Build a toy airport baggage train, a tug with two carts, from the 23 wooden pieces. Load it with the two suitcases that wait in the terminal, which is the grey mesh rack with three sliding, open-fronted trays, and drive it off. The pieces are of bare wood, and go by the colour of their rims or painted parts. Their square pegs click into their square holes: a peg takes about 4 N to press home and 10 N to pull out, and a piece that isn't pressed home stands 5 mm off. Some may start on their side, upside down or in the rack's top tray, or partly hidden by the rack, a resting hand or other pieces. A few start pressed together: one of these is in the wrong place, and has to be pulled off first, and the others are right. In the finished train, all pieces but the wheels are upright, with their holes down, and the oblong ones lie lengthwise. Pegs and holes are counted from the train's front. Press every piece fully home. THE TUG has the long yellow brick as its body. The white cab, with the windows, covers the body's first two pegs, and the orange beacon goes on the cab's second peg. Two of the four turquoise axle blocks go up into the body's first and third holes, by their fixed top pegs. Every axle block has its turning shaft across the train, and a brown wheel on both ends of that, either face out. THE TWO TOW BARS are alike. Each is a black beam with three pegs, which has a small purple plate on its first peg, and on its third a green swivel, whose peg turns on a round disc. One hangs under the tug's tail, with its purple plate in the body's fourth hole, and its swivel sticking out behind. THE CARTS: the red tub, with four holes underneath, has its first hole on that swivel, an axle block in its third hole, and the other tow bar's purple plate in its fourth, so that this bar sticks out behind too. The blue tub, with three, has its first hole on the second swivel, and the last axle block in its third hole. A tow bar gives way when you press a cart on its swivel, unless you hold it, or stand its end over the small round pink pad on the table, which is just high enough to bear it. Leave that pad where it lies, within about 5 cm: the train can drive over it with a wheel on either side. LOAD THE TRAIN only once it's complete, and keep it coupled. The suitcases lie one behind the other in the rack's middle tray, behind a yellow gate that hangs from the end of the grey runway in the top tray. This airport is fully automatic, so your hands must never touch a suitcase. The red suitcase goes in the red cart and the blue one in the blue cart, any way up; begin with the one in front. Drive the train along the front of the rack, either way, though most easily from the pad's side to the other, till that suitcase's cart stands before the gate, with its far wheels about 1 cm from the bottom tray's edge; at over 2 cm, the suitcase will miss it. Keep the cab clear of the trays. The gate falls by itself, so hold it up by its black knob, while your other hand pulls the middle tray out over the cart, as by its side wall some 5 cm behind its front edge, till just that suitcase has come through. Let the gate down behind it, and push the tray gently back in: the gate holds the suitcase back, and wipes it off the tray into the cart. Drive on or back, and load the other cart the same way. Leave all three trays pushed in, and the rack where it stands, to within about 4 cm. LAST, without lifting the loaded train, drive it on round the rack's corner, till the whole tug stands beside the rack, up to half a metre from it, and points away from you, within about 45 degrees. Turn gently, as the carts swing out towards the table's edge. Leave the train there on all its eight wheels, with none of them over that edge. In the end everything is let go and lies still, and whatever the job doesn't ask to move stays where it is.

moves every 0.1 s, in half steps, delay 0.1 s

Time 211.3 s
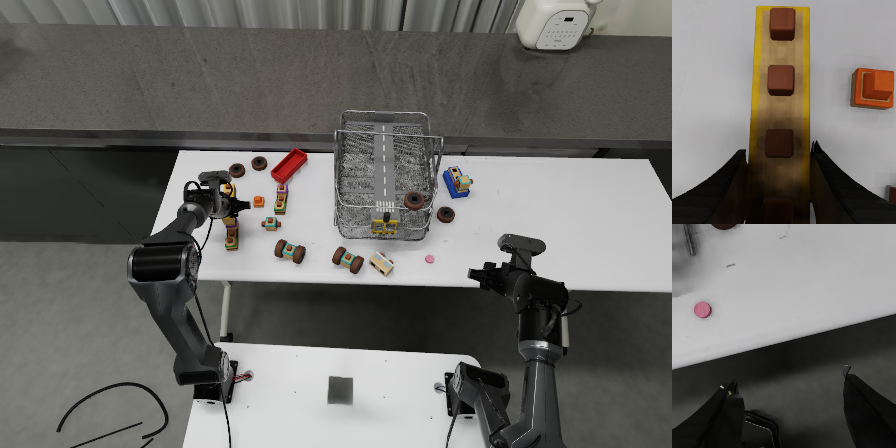C558 R586687330512585551597500476055 L419718397495588548600500510031

R512496514506500494500 L499494501
R512496514506500494500 L500494500
R512496514506502494500 L501494501
R512496514506502494500 L501494501
R512498514504502496500 L500496500
R512498514504502496500 L499496501
R512498514504502496500 L499496501
R512498514504502496500 L500496500
R512496514506502494500 L500494500
R512496514506502494500 L500494500
R512498514504502496500 L500496500
R513498515503500494500 L500496500
R512498514503500494500 L501496501
R512496514506502494500 L501496501
R512496514506502494500 L499496501
R512496514506502494500 L499496501
R512496514504502496500 L499496501
R512498514504502496500 L501496501
R513498515504500493500 L501496501
R512496514506502494500 L499496501
R512496514506502494500 L499496501
R512498514504502496500 L499496501
R513498515503500494500 L501496501
R513498515504500493500 L501496501
R512496514506502494500 L500496503
R512496514506502494500 L499496501
R512496514506502494500 L499496501
R513498515504502493500 L499496501
R513498515503502494500 L501496501
R514498514504502496500 L501496501
R512496514506500494500 L500496503
